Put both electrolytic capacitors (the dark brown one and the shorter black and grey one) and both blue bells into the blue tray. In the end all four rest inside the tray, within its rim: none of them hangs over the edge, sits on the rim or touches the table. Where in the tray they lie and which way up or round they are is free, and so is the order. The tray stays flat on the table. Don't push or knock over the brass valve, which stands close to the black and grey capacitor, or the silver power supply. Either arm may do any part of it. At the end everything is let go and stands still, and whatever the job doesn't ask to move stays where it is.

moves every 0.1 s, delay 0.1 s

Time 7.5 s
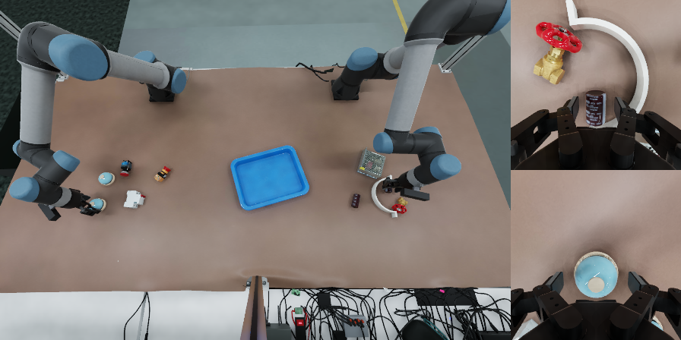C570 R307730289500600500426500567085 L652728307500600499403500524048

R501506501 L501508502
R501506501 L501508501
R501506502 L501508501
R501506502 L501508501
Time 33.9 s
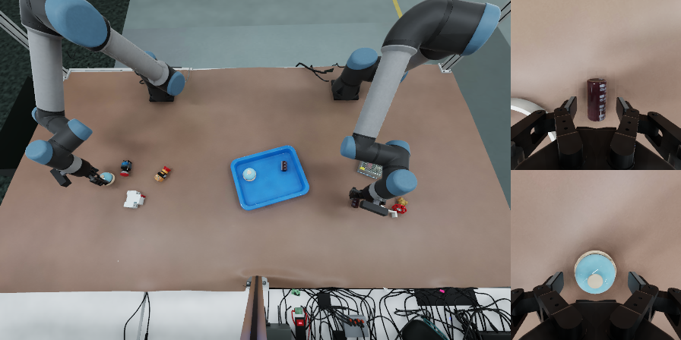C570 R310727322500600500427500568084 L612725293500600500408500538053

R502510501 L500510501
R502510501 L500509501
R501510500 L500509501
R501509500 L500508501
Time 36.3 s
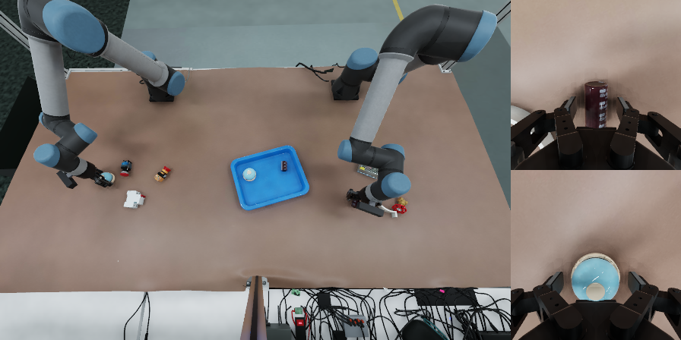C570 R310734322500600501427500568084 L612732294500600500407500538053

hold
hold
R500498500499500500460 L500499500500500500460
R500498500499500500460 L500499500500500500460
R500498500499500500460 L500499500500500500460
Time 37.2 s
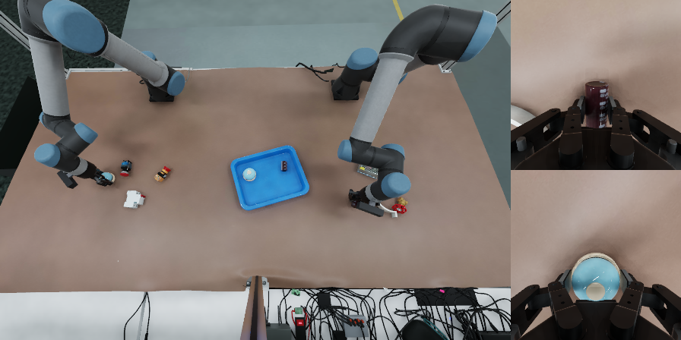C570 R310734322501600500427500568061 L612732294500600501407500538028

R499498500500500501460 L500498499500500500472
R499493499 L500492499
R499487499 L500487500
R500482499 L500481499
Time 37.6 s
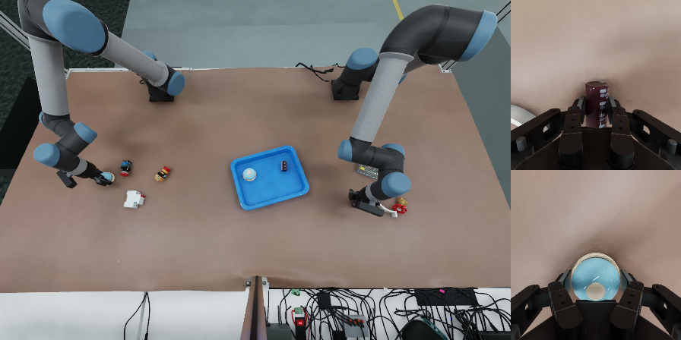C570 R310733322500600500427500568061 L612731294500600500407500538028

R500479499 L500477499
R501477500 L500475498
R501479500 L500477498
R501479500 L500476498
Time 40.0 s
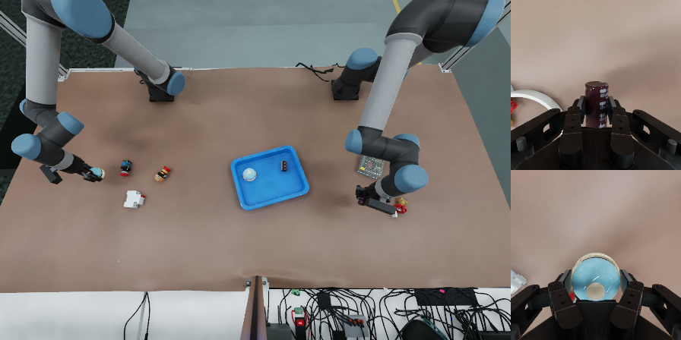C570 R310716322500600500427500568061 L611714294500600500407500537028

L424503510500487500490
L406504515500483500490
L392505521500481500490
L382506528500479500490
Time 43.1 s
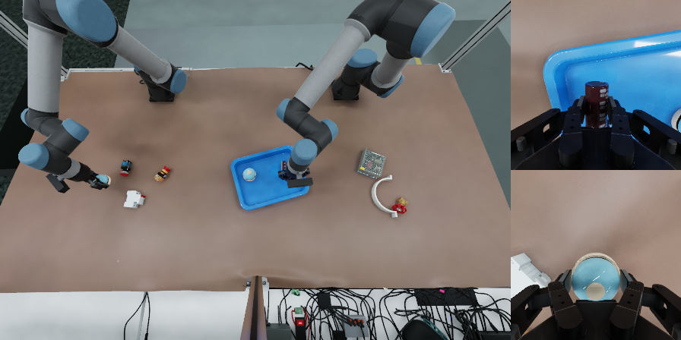C570 R323716311500600500425500566061 L536717317500600500401500490028

R636496428500494500490
R615497442500495500490
R648497441500494500490
R614498459500495500490
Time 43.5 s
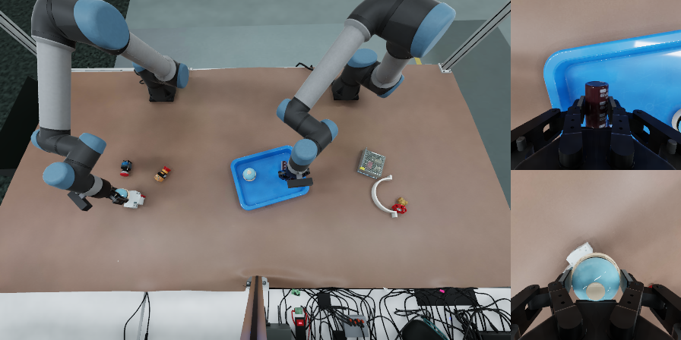C570 R350715295500600501422500563061 L536717317500600500401500490028

R649499460500494500490
R616499472499496500490
R655500476499495500490
R621500485499496500490
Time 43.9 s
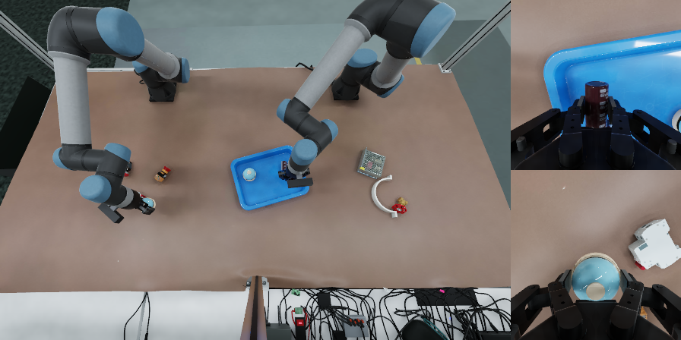C570 R381715285500600500420500559061 L536717317500600500401500489028

R659501493500494500490
R624501498500496500490
R658503510500494500490
R622502511500496500490
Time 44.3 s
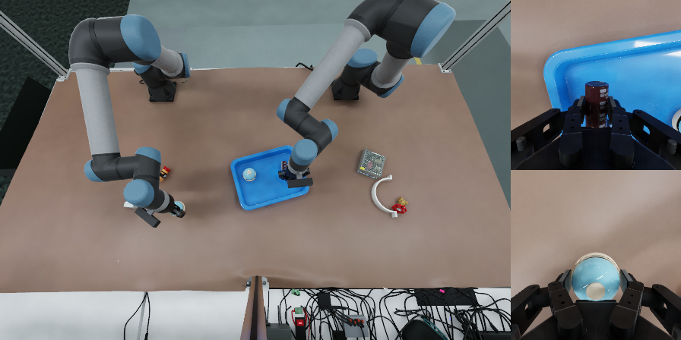C570 R414716282500600500417500556061 L536717317500600500401500489028

R650503525500495500490
R615502522500496500490
R637503536500495500490
R604502530500496500490
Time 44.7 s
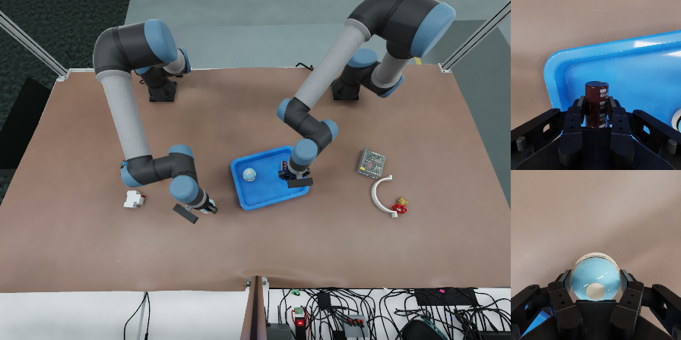C570 R446717286500600500415500553061 L536717317500600500401500489028

R619504541500496500490
R622504549500496500490
R597503541500497500490
R590503542
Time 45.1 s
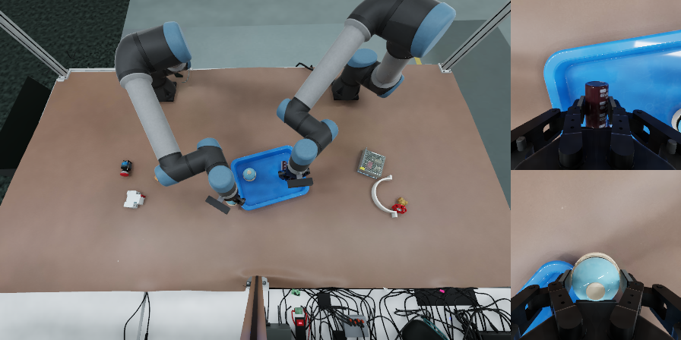C570 R474718295500600500413499550061 L536717317500600500401500489028

R568502534500498500490
R547501525
R530500516
R517500509
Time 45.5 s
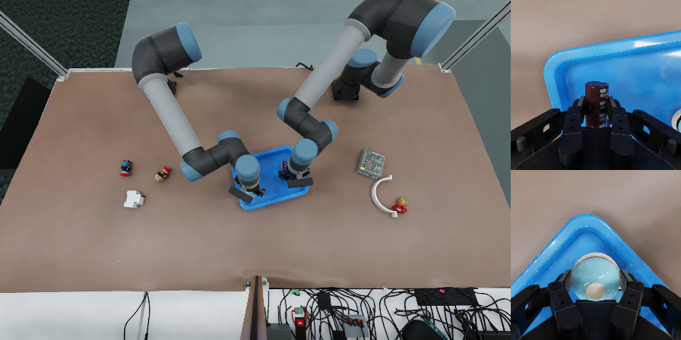C570 R491719304500600500413499549061 L536717317500600500401500489028

R509499505
R505499502
R503499501
R502499501
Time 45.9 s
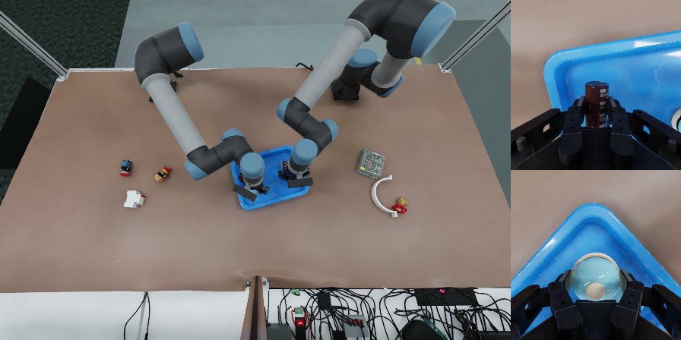C570 R494719305500600500412499548061 L536717317500600500401500489028

hold
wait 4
R500505499 L499505500
R500510499 L499510501500501500490
R500514499500501500490 L499514501
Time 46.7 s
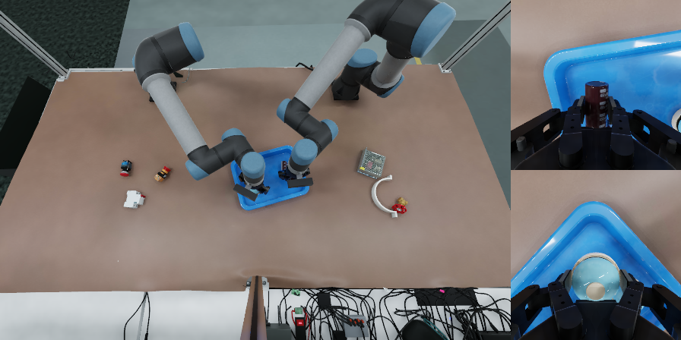C570 R494719305500600500412499548061 L536717317500600500401500489028

R500517499 L500517502500502500490
R500518499 L500519502
R500517499500502500490 L500519502
R500516500 L500519502
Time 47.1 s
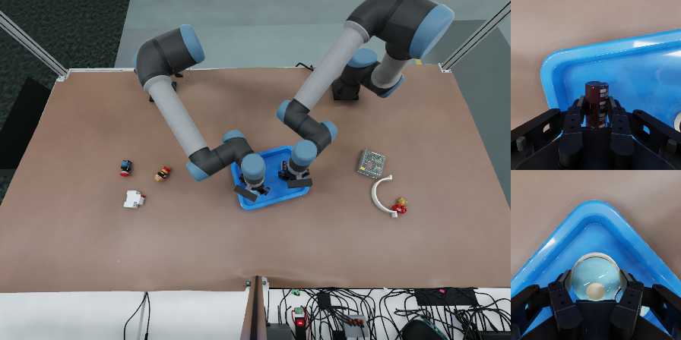C570 R495722305500600500413500549061 L536719317500600499400500490028

R499515500 L500518502
R499514500 L499517502
R499514501 L499515502
R499512501 L499513502
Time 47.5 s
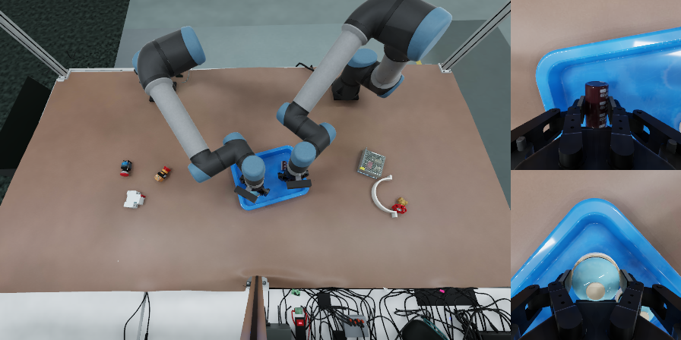C570 R495725305500600500413500550061 L536723317500600499400500491028

R499511501 L500513501
R499510501 L500512501
R499509500 L500512501
R499509500 L500511502
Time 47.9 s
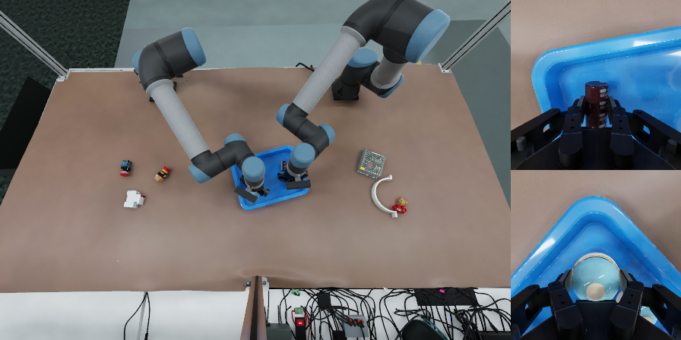C570 R495727305500600500413500550061 L536725317500600499400500491028

R499508500 L500511502
R499508501 L500510502
R499508501 L500509502
R499507501 L500509501
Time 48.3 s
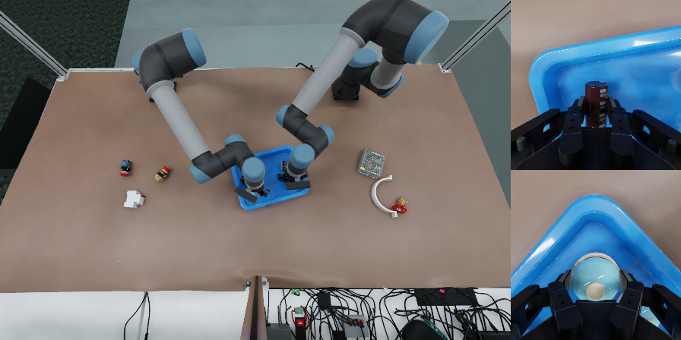C570 R495728305500600500413500550061 L536726317500600499400500491028

R499507501 L500509501
R499507500 L500509501
R499507500 L500509502
R499507500 L500509502
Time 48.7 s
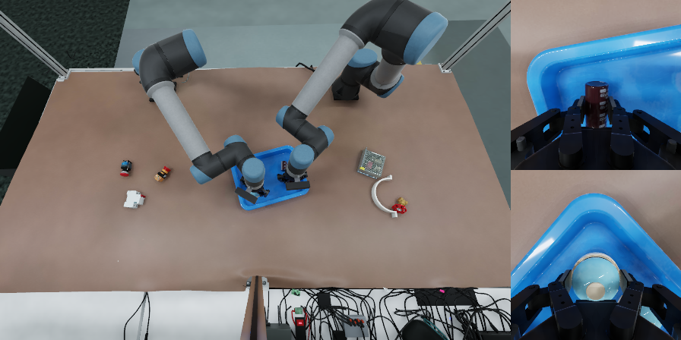C570 R495730305500600500413500550061 L535727317500600499400500491028

R499507501 L500509502
R499506501 L500509502
R499506501 L500509502
R499506501 L500508502
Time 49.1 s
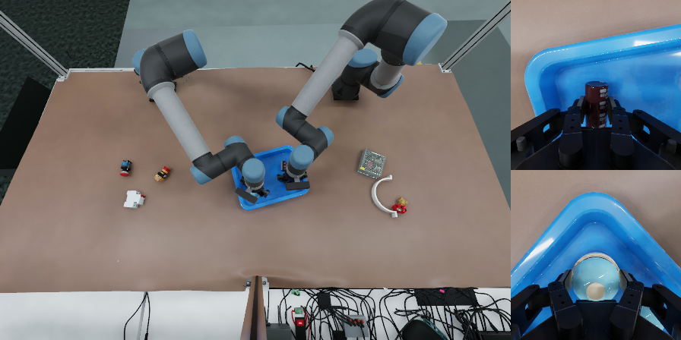C570 R495731305500600500413500550061 L535728317500600499400500491028

R499505501 L500507502
R499504501 L500506502
R499504500 L500506502
R499503500 L500505501
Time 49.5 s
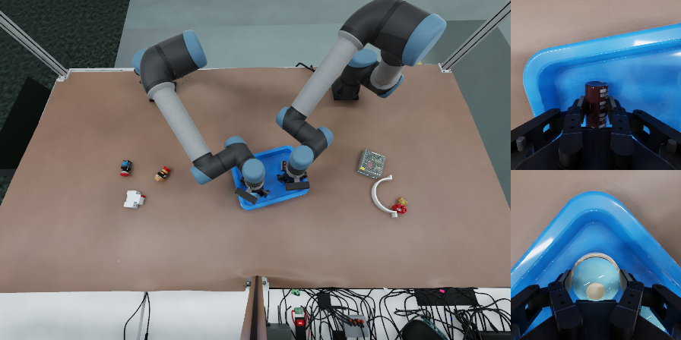C570 R495731305500600500413500550061 L536729317500600499400500491028

R499503500 L500504501
R499502500 L500502500
hold
hold
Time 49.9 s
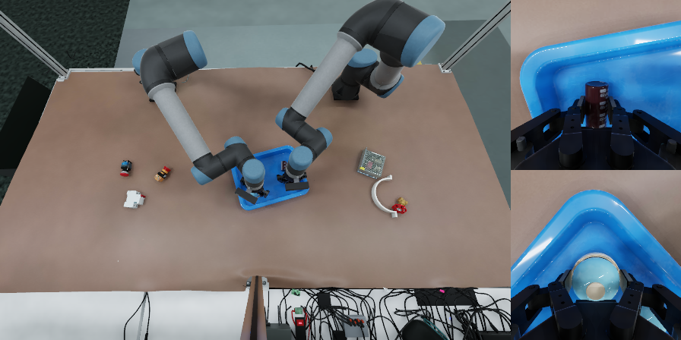C570 R495732305500600500413500550061 L536730317500600500400500491028

R500499500500500500524 L500499500500501500525
R500499500500500500524 L500498500500501500525
R500499500500500500524 L500498500500501500525
R500498500500500500524 L500497500500500500525
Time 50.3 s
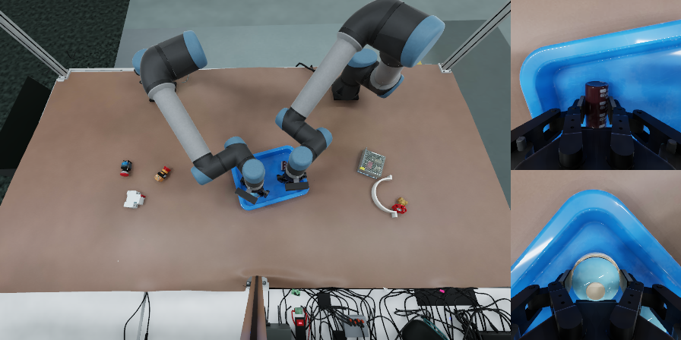C570 R495732305500600500413500550064 L536731318500600500400500492032

R500492500500500500517 L500491500500500500517
R500486500 L500485499
R500480500 L499479499
R500475499 L499475499
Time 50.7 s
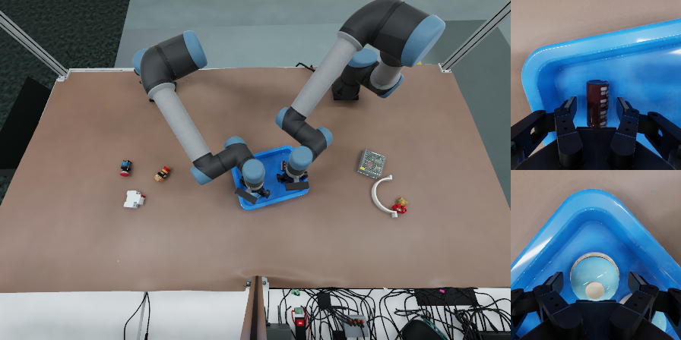C570 R494732305499600501413499550085 L536730318501600500400501492053

R501472498 L499473498
R501470498 L499472498
R501472498 L499475498
R501472498 L499474498
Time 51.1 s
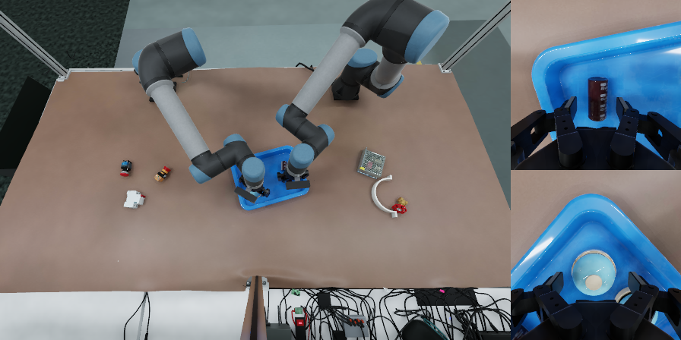C570 R494727306499600501413499550085 L536725318501600501400501492053

R501471498 L499474498
R501470498 L499472498
R502469498 L499471498
R502468498 L499471498
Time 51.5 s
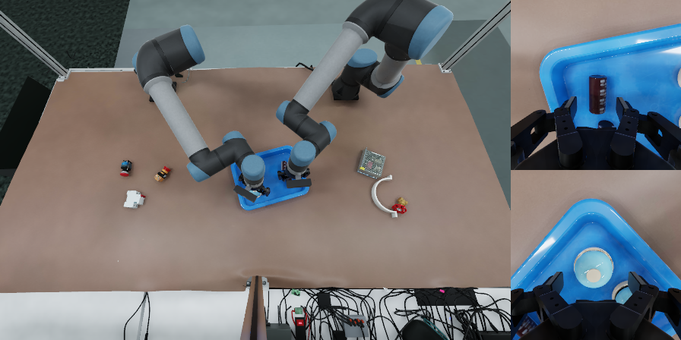C570 R494722306499600501413499550085 L536719318501600501400501492053

R502468498 L499470498
R502470498 L499473499
R501476499 L499479499
R501482499 L499484499
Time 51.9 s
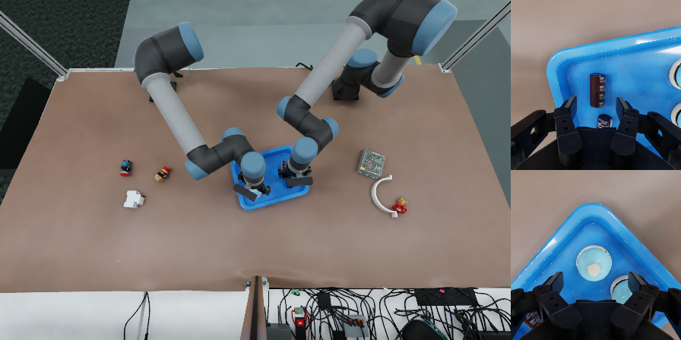C570 R494716305499600501413499550085 L536714318501600501400501492053

R501486499 L499489498
R501489499 L499492498
R502491498 L499494498
R502492498 L499495498
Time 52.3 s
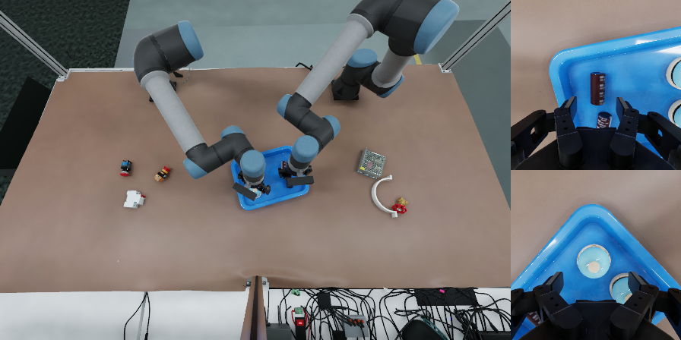C570 R494714305499600501413499550085 L536712318501600501400501492053

R501495499 L499495499
R501497499 L499496499
L500498499
hold
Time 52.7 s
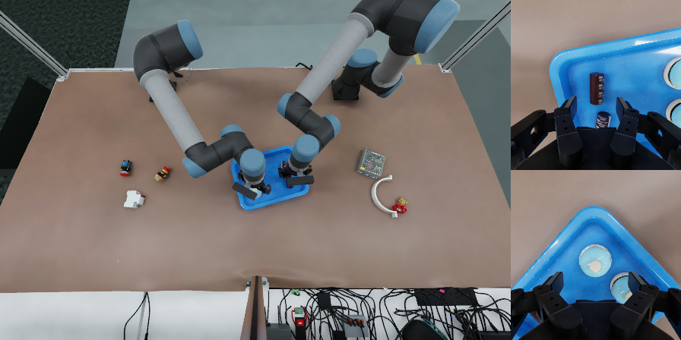C570 R494712305500600500413500550085 L536710318500600500400500492053

hold
R500502501
R500502501
R500502501
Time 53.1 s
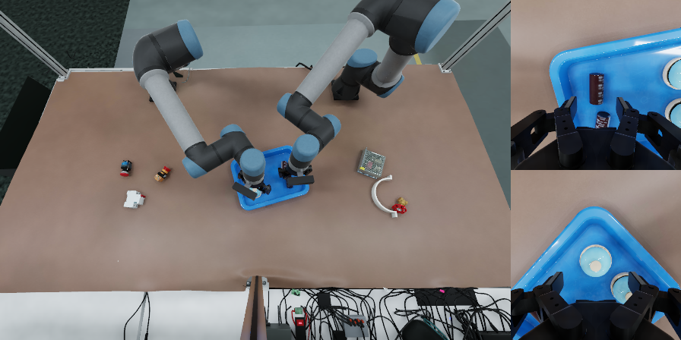C570 R495712305500600500413500550085 L535710317500600500400500492053

R500502501
R500502501
R500502501
R500502501
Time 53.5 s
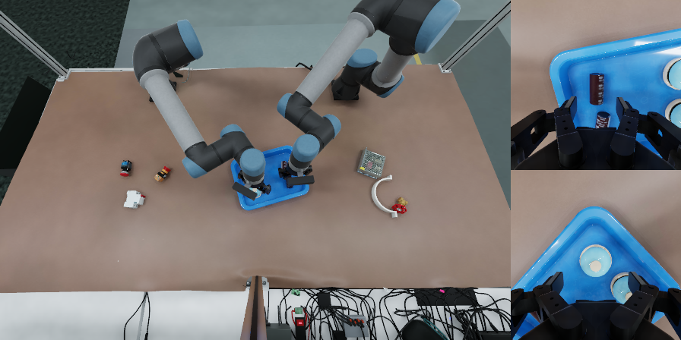C570 R495712305500600500413500550085 L536710317500600500400500492053

hold
hold
hold
hold
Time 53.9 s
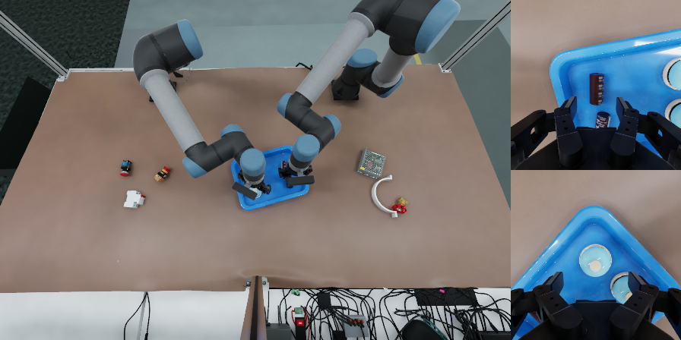C570 R495712305500600500413500550085 L536710317500600500400500492053

done
